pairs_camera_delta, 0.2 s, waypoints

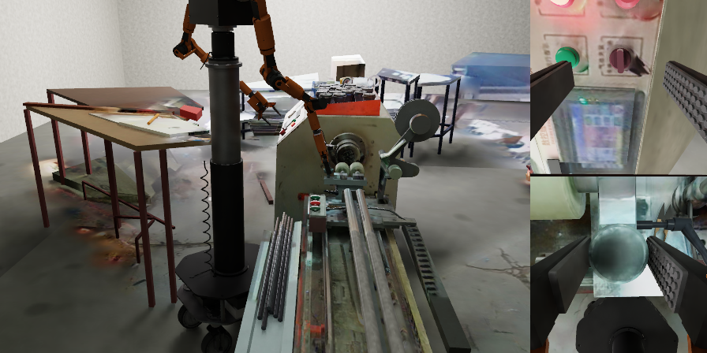R 302 -30 2236, 32 91 28, -12 33 -93, 45. L 60 -320 2676, 70 69 17, -71 65 27, 71. Base. Camera 988, 0 -94 -34

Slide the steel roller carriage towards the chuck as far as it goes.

R: position x=+2 y=-3 z=+5 rotation rx=-0.1 ry=+0.0 rz=-0.1 grip=-2 | L: position x=+0 y=+0 z=+0 rotation rx=+0.0 ry=-0.1 rz=-0.1 grip=+2 | base forward=+0 left=+0 turn_left=+0.0
